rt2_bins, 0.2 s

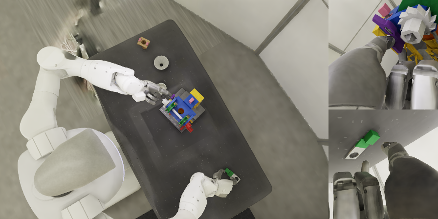R 597 -384 55, 42 12 -90, -30 95 -2, 38, tips -51 -74 197, -47 -118 196, -23 -77 97, -4 -81 91, 15 -88 82. L 523 105 261, 57 -82 -1, 0 1 -100, 18, tips -42 84 195, -41 110 194, -21 75 100, -1 76 94, 18 83 84. Camera 385 -87 1322, 8 14 -99, 87 -50 0

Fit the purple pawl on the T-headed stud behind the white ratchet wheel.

0 128 128 128 128 128 128 148 128 128 128 128 128 128 128 128 128 128 128 128 128 128 128 129 126 128 128 128 128 255 128 128 128 128 128 128 128 128 128 128 128 128 128 128 128
